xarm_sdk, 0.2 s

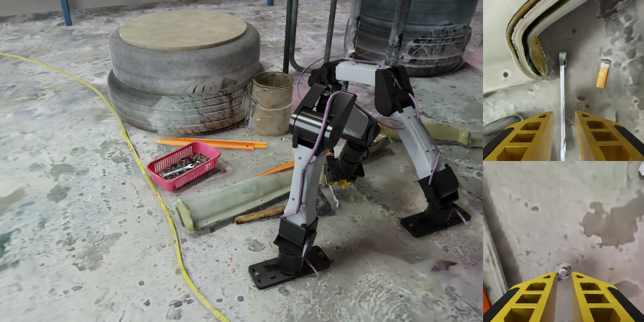R 471 -128 53, -2 20 -98, 100 -4 -3, 12. L 207 -30 50, 35 -2 -93, -30 -95 -10, 20. Camera -586 593 788, 77 -31 -56, -37 -93 0
right.set_servo_cartesian([470.8, -127.6, 52.6, -178.4, -11.3, 87.6])
right.set_gripper_position(109)
left.set_servo_cartesian([207.3, -29.5, 49.9, -174.2, -20.0, -19.7])
left.set_gripper_position(181)

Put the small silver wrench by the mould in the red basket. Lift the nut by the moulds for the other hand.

right.set_gripper_position(77)
left.set_servo_cartesian([208.7, -28.2, 45.8, -173.2, -20.4, -19.4])
left.set_gripper_position(180)
